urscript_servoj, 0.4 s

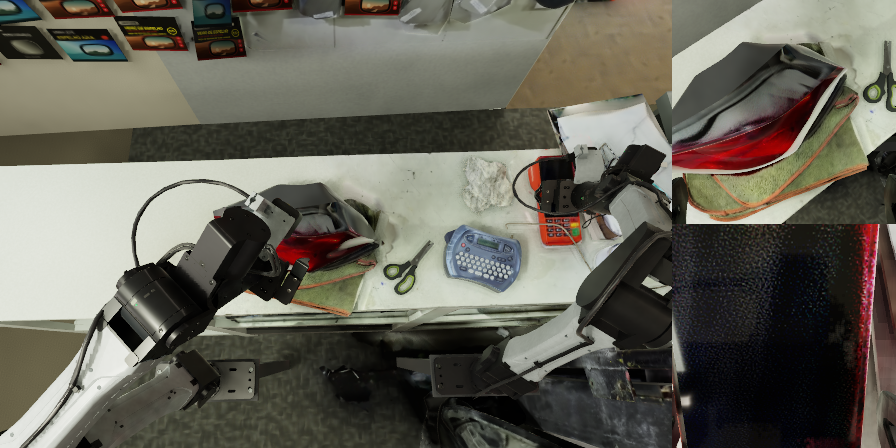R joints -35 112 71 -28 -15 -32, 375 -491 45, 43 1 -90, 0 -100 -1, 97. L joints -44 64 75 -65 -6 -7, 207 102 282, 49 -34 -80, -57 -82 -1, 98. Camera 45 4 890, 31 1 -95, -2 -100 -1
servoj([-0.6118, 1.9503, 1.2434, -0.4948, -0.2566, -0.5648]) # right
rq_move(3) # right
servoj([-0.7734, 1.1098, 1.3048, -1.1356, -0.0976, -0.1267]) # left
rq_move(1) # left

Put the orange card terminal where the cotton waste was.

servoj([-0.6028, 1.9599, 1.2354, -0.4754, -0.2424, -0.5476]) # right
rq_move(0) # right
